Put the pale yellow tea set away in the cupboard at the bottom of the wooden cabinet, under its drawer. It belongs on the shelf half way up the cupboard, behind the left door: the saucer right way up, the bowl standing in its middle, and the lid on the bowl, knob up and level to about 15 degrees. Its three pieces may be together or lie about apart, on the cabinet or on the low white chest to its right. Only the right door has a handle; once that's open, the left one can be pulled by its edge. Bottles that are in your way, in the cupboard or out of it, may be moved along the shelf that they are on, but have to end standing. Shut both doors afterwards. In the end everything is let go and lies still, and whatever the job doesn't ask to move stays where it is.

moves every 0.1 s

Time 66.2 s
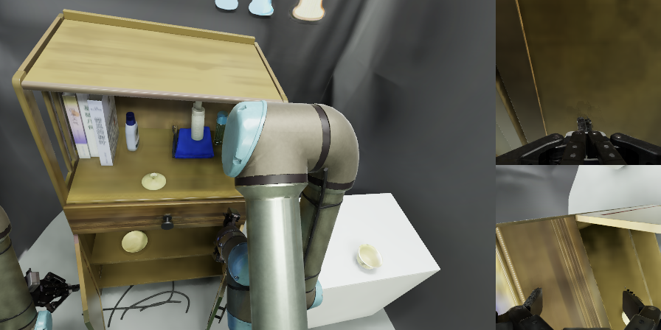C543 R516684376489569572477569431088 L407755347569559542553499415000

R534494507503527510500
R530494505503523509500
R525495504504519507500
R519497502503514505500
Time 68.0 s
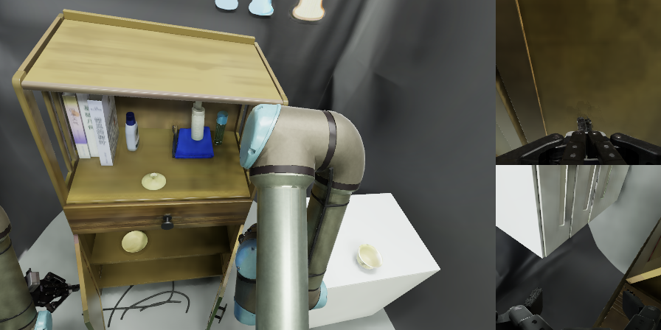C543 R553685384529562573421559482088 L407755347569559542553499415000

R575511511509538513500
R579511507511540512500
R581510502513541512500
R581509496515541511500
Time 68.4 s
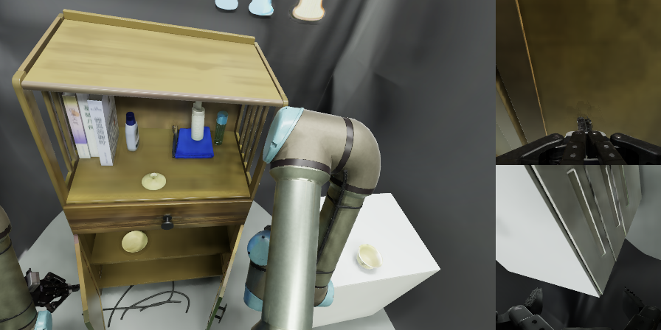C543 R582689386554558561417545532088 L407755347569559542553499415000

R580509490517540510500
R577509485518539509500
R572508482518537507500
R566507479518535505500
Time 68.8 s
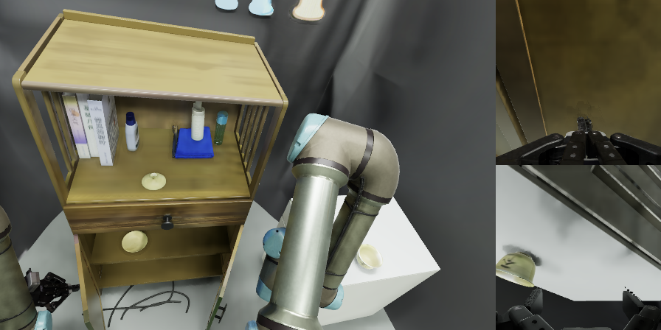C543 R609691379574552542440524576088 L407755347569559542553499415000

R560506477517532503500
R552505476516528502500
R544504477514524501500
R535503481512519500500
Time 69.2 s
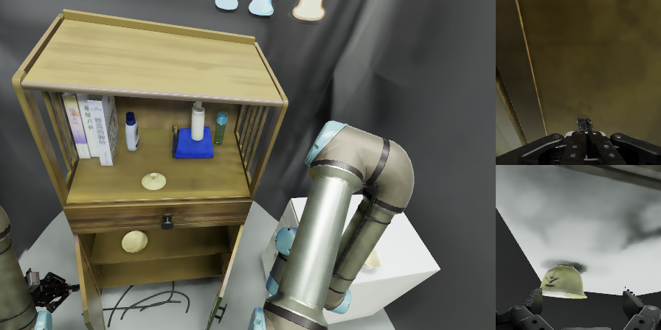C543 R627693370585547524470506595088 L407755347569559542553499415000

R526502485509515500500
R515502491506509500500
R506501496502504500500
hold
